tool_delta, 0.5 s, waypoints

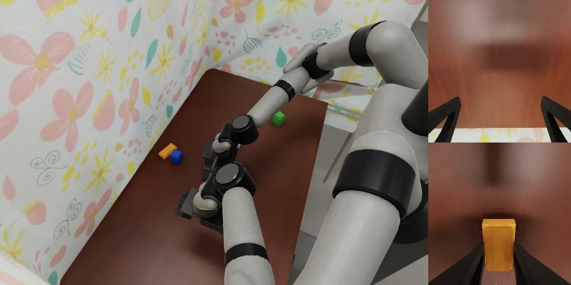R 17 897 553, 0 100 1, -94 0 33, 30. L -18 759 308, 0 100 -2, 91 -1 -40, 89. Camera 930, 0 81 59, 100 0 0

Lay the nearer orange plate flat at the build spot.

R504499505501501502482
